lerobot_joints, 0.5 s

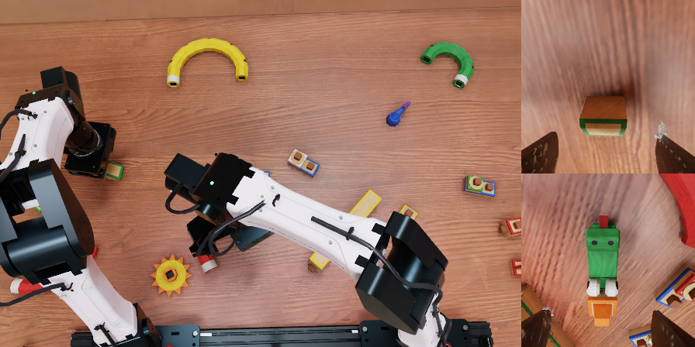R joints 58 115 96 -75 7 -60, 211 51 122, 8 -12 -99, 88 48 1, 60. L joints 16 116 83 -57 0 -65, 359 354 57, 0 0 -100, 99 -16 0, 58. Camera 19 24 908, 34 1 -94, -2 -100 -1
{"right_j1.pos": 58.4, "right_j2.pos": 114.7, "right_j3.pos": 96.2, "right_j4.pos": -75.0, "right_j5.pos": 7.0, "right_j6.pos": -60.2, "right_grip.pos": 65, "left_j1.pos": 16.1, "left_j2.pos": 116.5, "left_j3.pos": 83.5, "left_j4.pos": -57.3, "left_j5.pos": -0.1, "left_j6.pos": -64.8, "left_grip.pos": 63}

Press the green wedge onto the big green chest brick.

{"right_j1.pos": 58.4, "right_j2.pos": 114.7, "right_j3.pos": 96.2, "right_j4.pos": -75.0, "right_j5.pos": 7.0, "right_j6.pos": -60.2, "right_grip.pos": 66, "left_j1.pos": 16.3, "left_j2.pos": 118.6, "left_j3.pos": 79.0, "left_j4.pos": -52.4, "left_j5.pos": 0.2, "left_j6.pos": -64.6, "left_grip.pos": 63}
